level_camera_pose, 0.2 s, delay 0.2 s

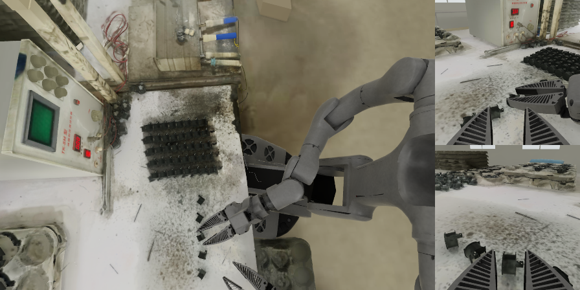R -46 851 -106, -81 38 -44, -48 -1 88, 38. L 45 780 -202, -75 40 53, 58 0 82, 43. Camera 885, 0 97 24, 100 0 0
R489713223419538456452499588038 L511695199425540553558500582043

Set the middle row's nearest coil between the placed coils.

R503703231419539456452500588039 L511695199425540553558500582045
